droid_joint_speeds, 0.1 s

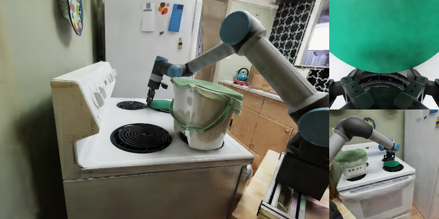R joints -184 -40 70 -127 -79 126, 810 123 20, 14 18 -97, -77 64 1, 85. Camera 91 807 321, 61 -73 -32, -74 -66 10

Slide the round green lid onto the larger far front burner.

[-0.08, -0.14, 0.26, -0.10, -0.03, -0.09, 0.00]
